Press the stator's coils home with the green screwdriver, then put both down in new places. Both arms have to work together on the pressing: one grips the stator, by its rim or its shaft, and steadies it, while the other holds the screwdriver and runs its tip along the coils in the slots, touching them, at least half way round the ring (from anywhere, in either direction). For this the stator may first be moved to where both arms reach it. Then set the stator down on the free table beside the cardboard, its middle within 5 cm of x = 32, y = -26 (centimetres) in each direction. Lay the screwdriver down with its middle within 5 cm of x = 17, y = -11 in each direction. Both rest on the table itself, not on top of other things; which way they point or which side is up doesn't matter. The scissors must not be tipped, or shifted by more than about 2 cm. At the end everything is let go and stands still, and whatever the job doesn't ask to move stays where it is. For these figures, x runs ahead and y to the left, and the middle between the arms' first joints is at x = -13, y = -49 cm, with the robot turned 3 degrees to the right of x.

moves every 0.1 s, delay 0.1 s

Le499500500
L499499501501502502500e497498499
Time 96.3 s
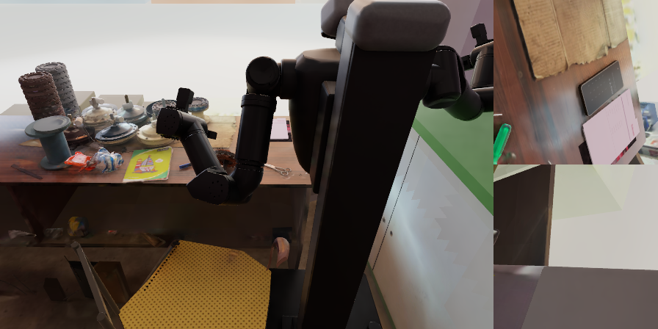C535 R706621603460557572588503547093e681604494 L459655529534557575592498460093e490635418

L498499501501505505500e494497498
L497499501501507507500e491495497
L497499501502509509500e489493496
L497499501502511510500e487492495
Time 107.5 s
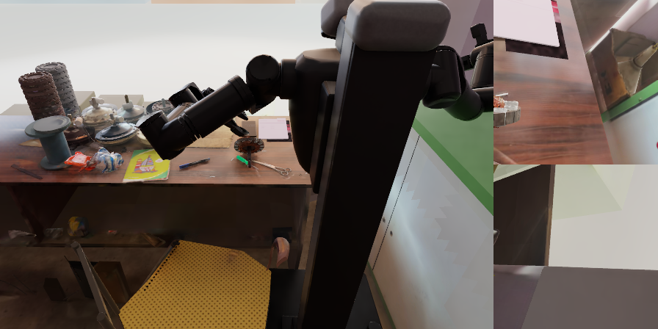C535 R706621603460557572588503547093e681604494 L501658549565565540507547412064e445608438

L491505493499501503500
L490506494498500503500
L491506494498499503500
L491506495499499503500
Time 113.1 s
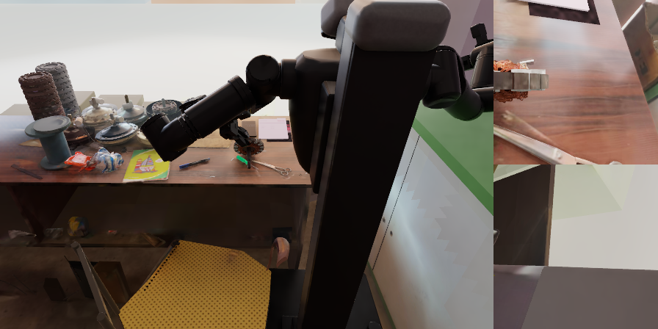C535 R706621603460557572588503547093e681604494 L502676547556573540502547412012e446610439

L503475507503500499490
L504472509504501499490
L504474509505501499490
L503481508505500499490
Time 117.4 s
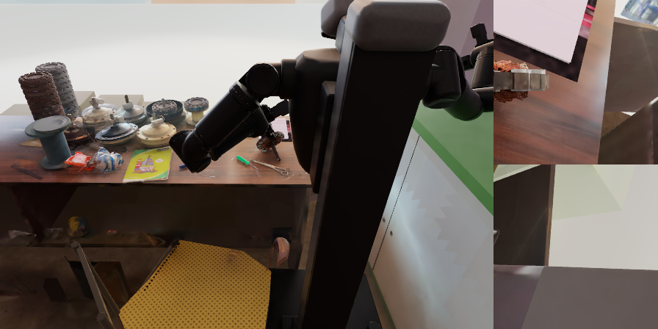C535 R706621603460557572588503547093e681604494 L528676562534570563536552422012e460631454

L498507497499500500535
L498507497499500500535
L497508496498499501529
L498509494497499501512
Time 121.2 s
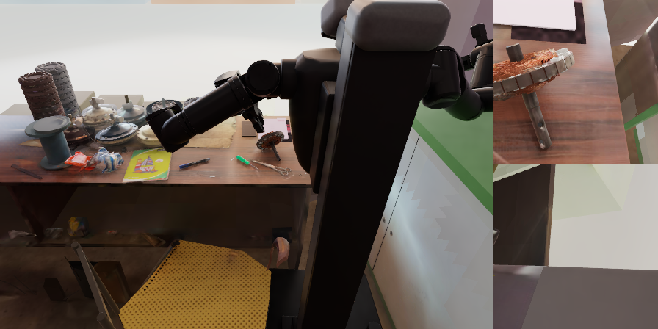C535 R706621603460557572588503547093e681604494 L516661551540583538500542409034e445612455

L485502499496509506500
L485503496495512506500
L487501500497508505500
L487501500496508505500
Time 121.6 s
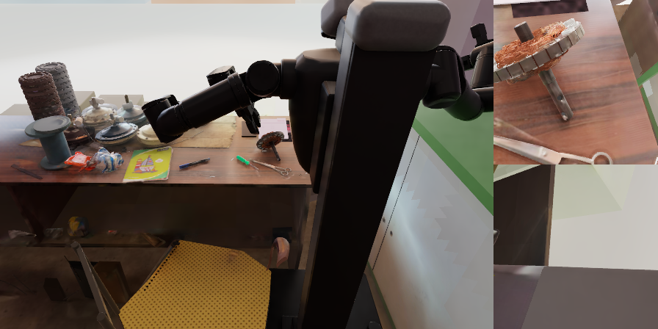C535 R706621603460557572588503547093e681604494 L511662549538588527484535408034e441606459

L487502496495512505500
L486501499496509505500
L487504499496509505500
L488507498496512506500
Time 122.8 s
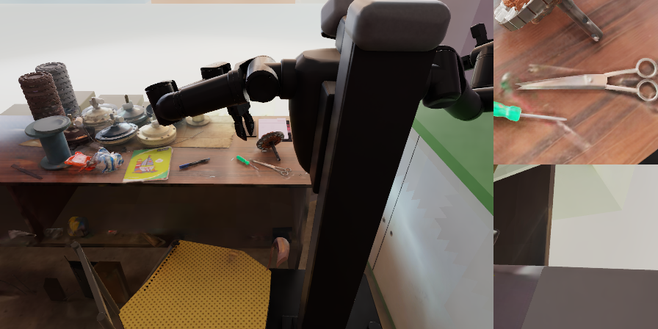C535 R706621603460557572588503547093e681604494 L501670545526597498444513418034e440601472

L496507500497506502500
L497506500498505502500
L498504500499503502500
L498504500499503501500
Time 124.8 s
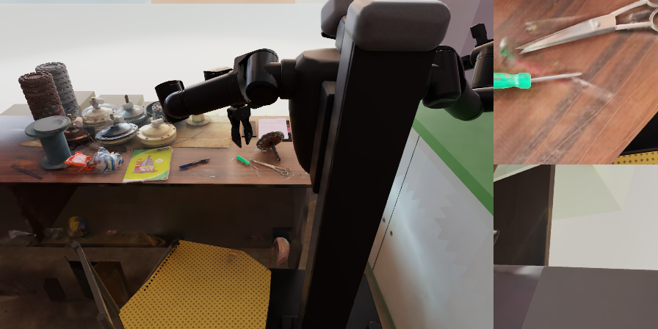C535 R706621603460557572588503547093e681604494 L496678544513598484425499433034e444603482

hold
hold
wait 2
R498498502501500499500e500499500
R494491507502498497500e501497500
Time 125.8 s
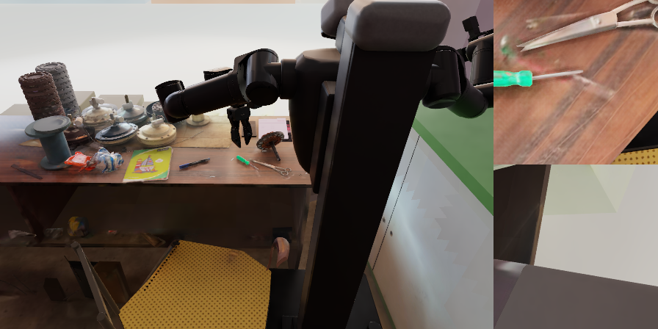C535 R699613609460556573585492552093e682601494 L495678544512598483425498434034e444603482

R453479521506490489500e507486499
R446485518506489490500e507485498
R443494513504489491500e508485496
R441504506502489493500e508485496
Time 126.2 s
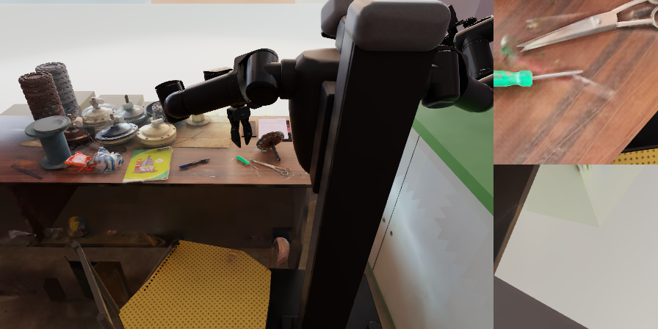C535 R679605618458554573575476562093e685596493 L495678544512598483425498434034e444603482

R443513500501490495500e508486494
R448522494499492497500e508487493
R454528489497494499500e507488493
R461530486495495500500e506490493
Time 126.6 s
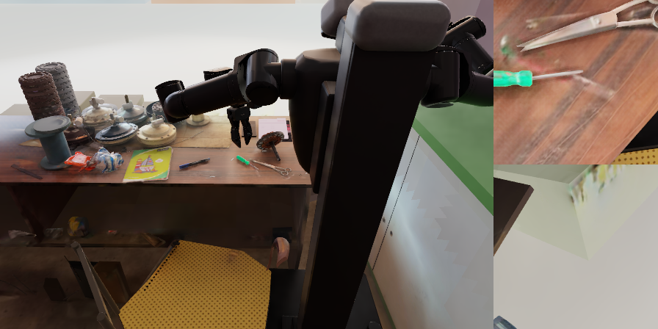C535 R656610618452555568565472570093e688590491 L495678544512598483425498434034e444603482

R469530484495496500500e505491494
R476525485496498500500e505493493
R484520488496499501500e504495495
R491512492e502497497
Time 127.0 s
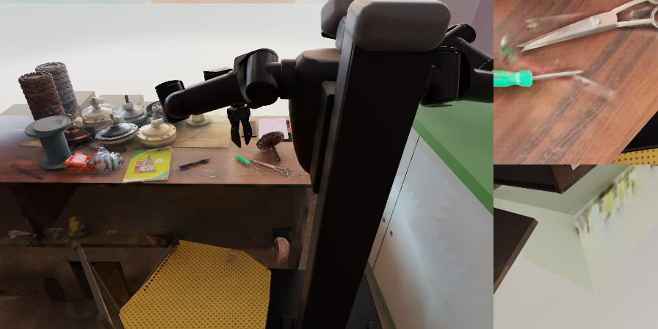C535 R644621612448559562563477574093e690587488 L495678544512598483425498434034e444603482

R498505497e501499498
hold
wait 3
R493501500500499501500e499501501
R475505500500497503500e497502505
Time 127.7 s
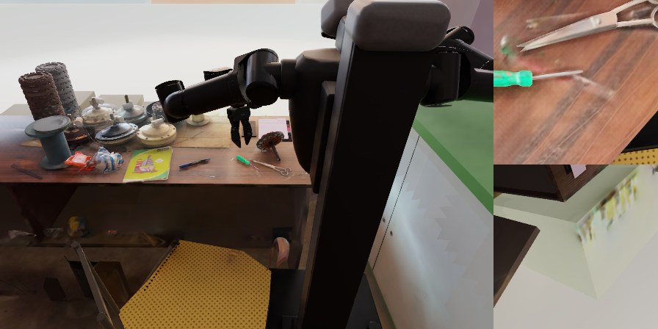C535 R642623611447559561562478575093e691587488 L495678544512598483425498434034e444603482

R450510499500495506500e494505510
R426514495500494509500e490507515
R409517489499493511500e487508519
R398520481496492513500e484509522
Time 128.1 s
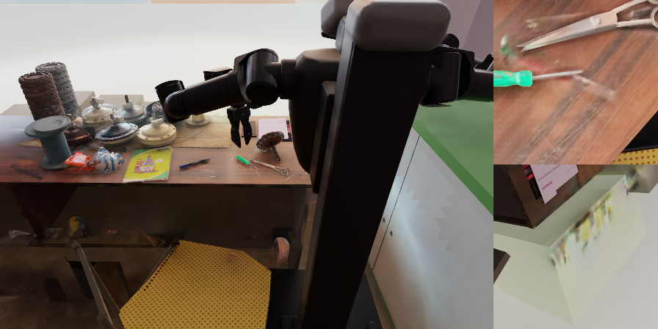C535 R619627610438553558560484578093e688589492 L495678544512598483425498434034e444603482

R393522472494493514500e481508524
R394525463491495514500e479507525
R400530453487497512500e478506525
R411535447484500509500e476505524
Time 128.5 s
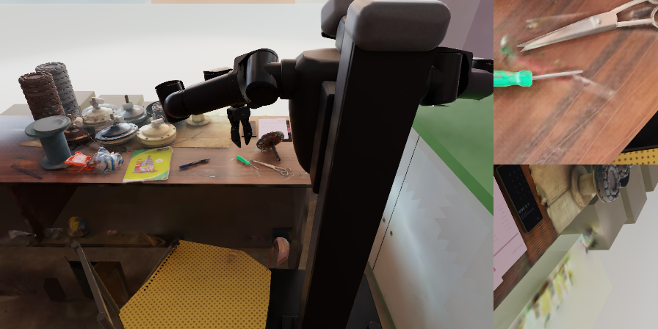C535 R576636598424543549556505582093e680592502 L495678544512598483425498434034e444603482

R424540442482501506500e476503523
R439546440481503502500e476502521
R456550440481504497500e477500519
R471550441482504494500e479499517
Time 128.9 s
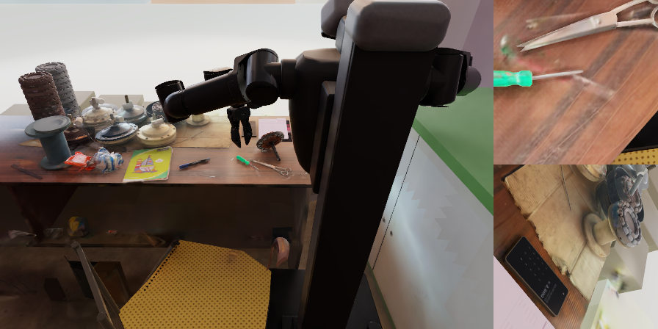C535 R548653576423549541560531574093e671594511 L495678544512598483425498434034e444603482

R484547448484504492500e482498514
R493542455487503491500e485498511
R499531467491502493500e489498508
R501518480495501496500e494498505
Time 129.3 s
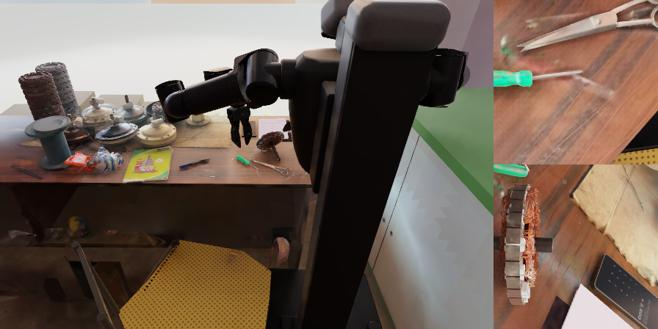C535 R542671556432565534568539562093e664593516 L495678544512598483425498434034e444603482

R501507493498501498500e497499502
hold
R499498500
R499498500
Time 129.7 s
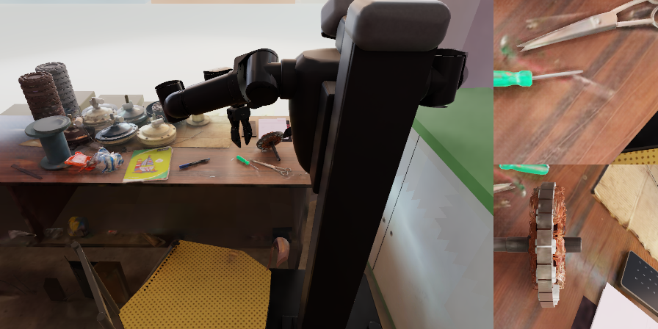C535 R542675553434568532570539560093e662593517 L495678544512598483425498434034e444603482

R499498501
R499499501
hold
hold
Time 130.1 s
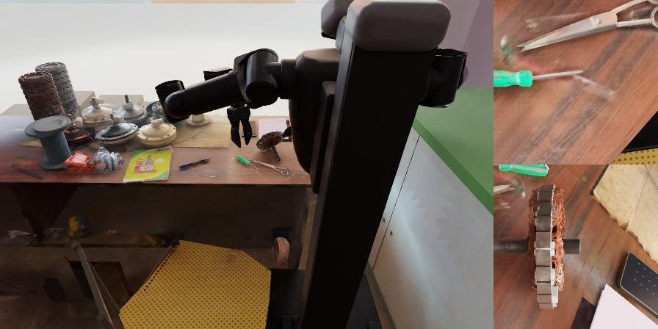C535 R542674553434568532570539560093e662593517 L495678544512598483425498434034e444603482

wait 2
R497503502500500500460 L499506500
R493507503500500500460 L498512501
R492509503500500500460 L497516500499499500500
R492510502500500500476 L497516499499498500500
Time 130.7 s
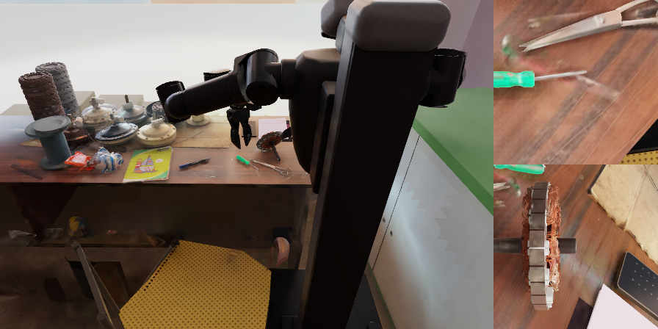C535 R540676554434568533570539560063e660594518 L495681544513598483425498434034e445604482

R492510502500500500491 L496516499
R492511501 L496516499500498500500
R495508501 L498512498e499498500
R494509501 L499510497
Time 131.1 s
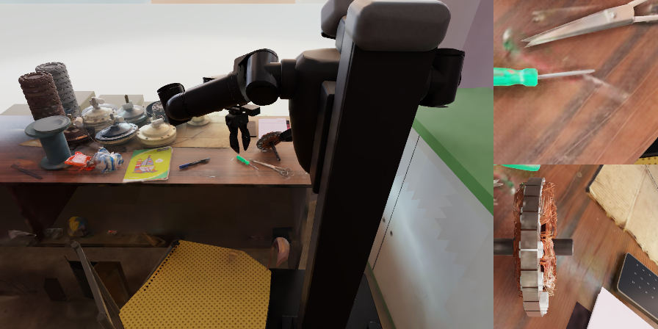C535 R537679556434568533570539560047e656596519 L494687544513598484427499432034e445606482

R492511502 L499510498
R491512502 L500511498
R491513503 L502512497
R491513503499501499500 L501513496
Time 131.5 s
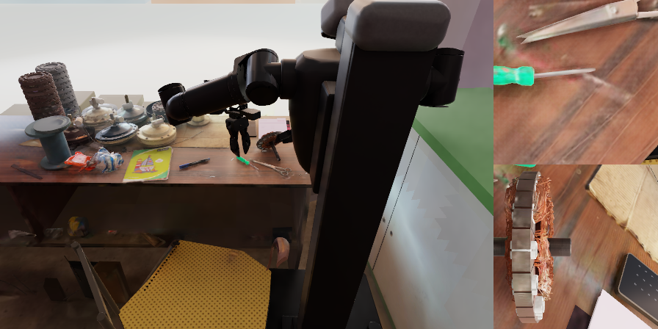C535 R534682557434568533570539560047e652598520 L494691544513598484427499432034e446606482

R494510501 L500510497
R493509501 L501510497
R492510502 L501511497
R490511502 L501513496
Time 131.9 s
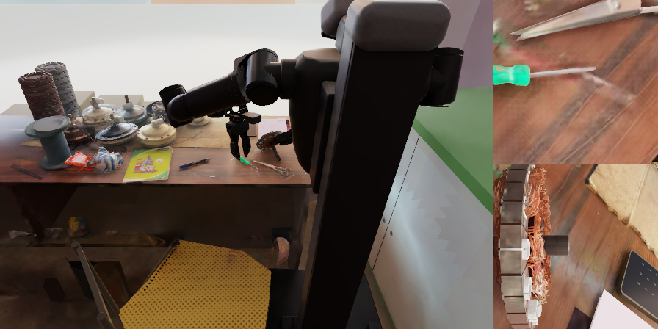C535 R530686559435568533571538559047e648600521 L495694543513598484427499432034e446608482

R491512503 L501513496
R491512503 L502512496
R494509501 L501509497
R498505499500500500460 L500505498500500500466
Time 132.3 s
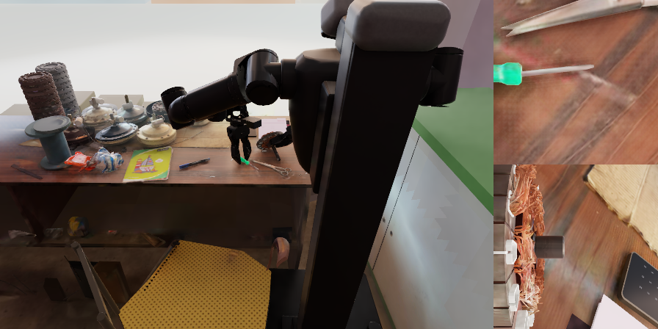C535 R527689561435568533571539559047e643603521 L495698543513598484427499432034e447609482

R500503498500500500460 L500505498499500501466
R500503498500500500463 L500505496499500501476
R501503498500500500483 L501505497500500500487
R501503498500500500486 L501505497500500500487
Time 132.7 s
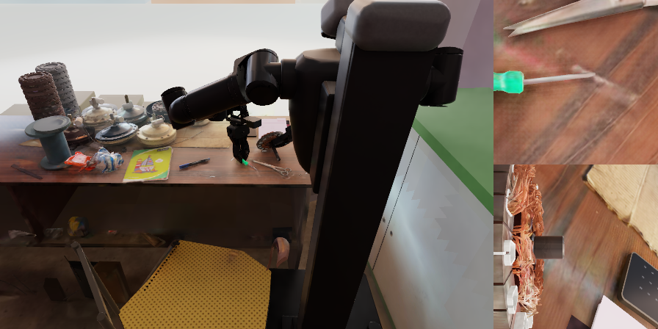C535 R526690561435568533571539559015e643603521 L495698543512598484427498432014e447609482

R501503498500500500486 L501505496500500500487
R501502498499500500486 L501505496
R501502498 L501499496
R501502498 L501493496
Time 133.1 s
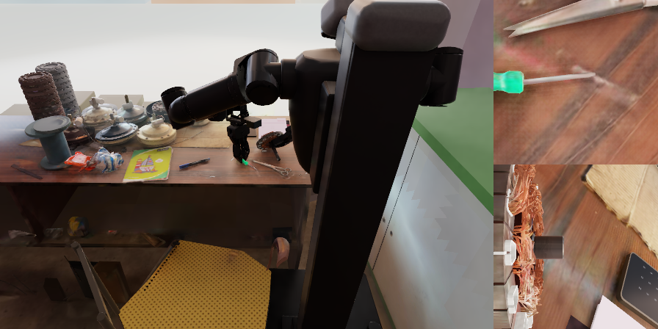C535 R526690561435568534571539559015e643604521 L495698543512598484427498432014e447609482

R501502498 L501488497
R501502498 L499485500
R501502498 L499485501
R501502498 L499484502
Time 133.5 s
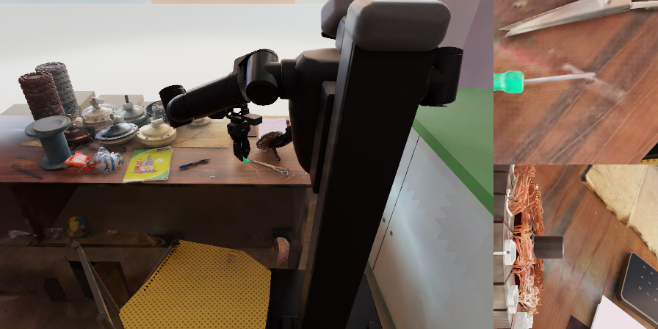C535 R526690561434568534571539559015e643604521 L495694542513598483427498432014e446607481

R500502498 L500484502
R500502499 L500486502
R500502499 L499486502
R500502499 L499485501
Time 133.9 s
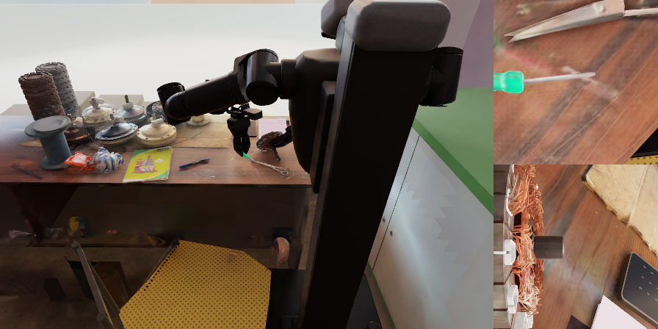C535 R526690561434568533571539559015e643604521 L496688542513598483427498432014e445605481

R501501499 L499484502
R501502499 L499484502
R500502499e502505497 L499484502
R500501499e502506497 L500484502
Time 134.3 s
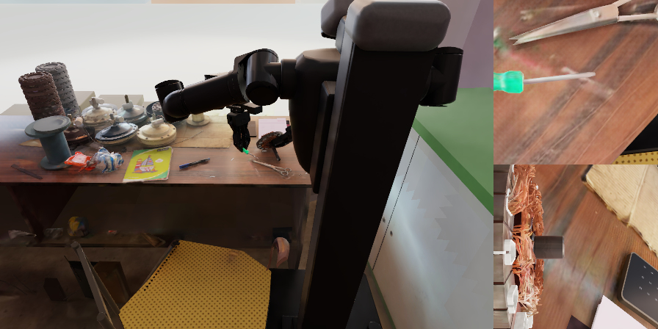C535 R526690561434568533571539559015e643604521 L495682542513598483427498432014e444602481

R500501499 L500484501
R501502499 L500484501
R501502499 L499490502
L499491502
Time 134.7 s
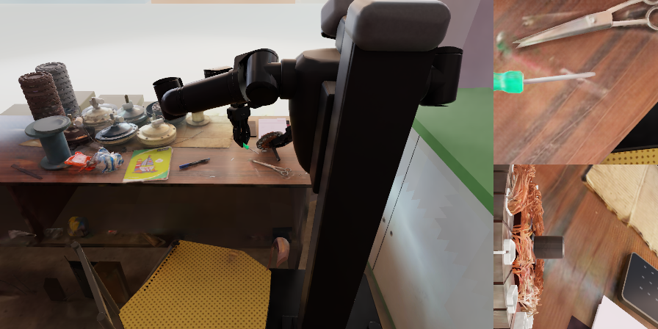C535 R526690561434568533571540559015e643605520 L496677542513598483427498432014e443600481

L499490500
L499488501e497489502
L500489501e497489502
L499491501
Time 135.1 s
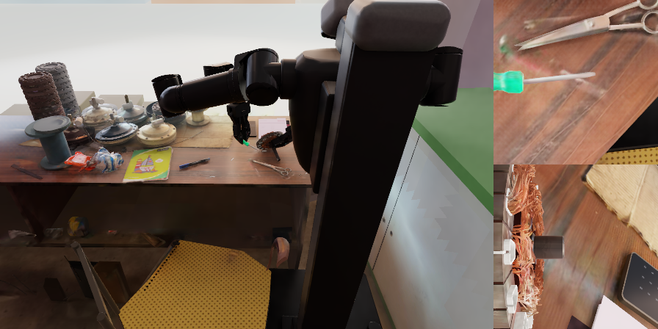C535 R526690561434568533571540559015e643605520 L496673542513598483427498432014e442598481

L500492500
L499493500
L499493501
L499493501
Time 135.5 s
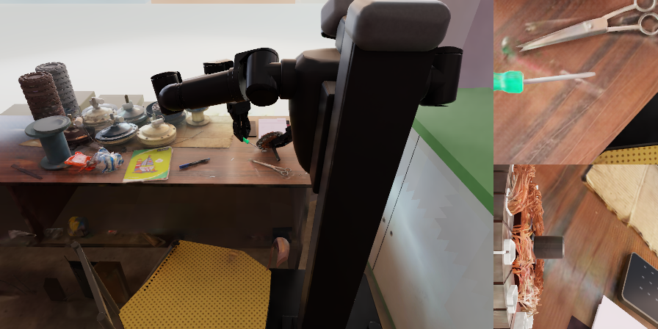C535 R526690561434568533571540559015e643605520 L496670542513598483427498432014e441596481

L500493501
L500494501
L499495501
L499495501e498491502
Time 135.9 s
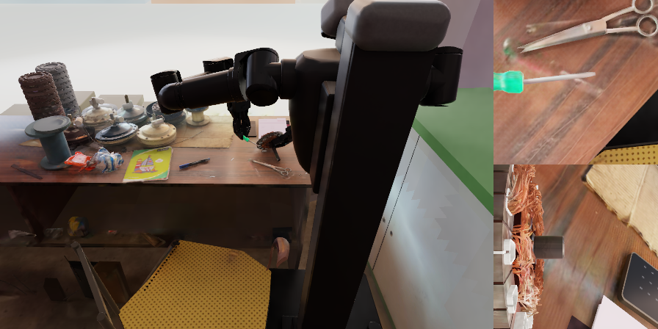C535 R526690561434568533571540559015e643605520 L496668542513598483427498432014e441595482

L499495501e498490502
L499495500
L500496499
L500496500
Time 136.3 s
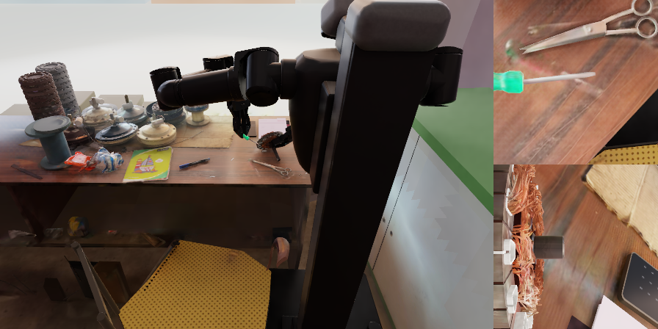C535 R526690561434568533571540559015e643605520 L496666542513598484427498432014e441593482

L499495500
Re501505497 L499495501
Re502506497 L499495501
L500496500
